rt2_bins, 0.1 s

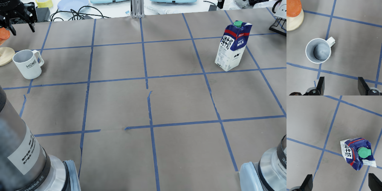R 569 -291 298, 5 -3 -100, 33 -94 5, 88. L 581 406 246, 22 5 -97, 21 -98 0, 57. Camera -113 42 688, 64 -3 -77, -8 -100 -3

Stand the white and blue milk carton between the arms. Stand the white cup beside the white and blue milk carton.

0 132 121 122 129 129 133 0 133 142 115 130 124 133 123
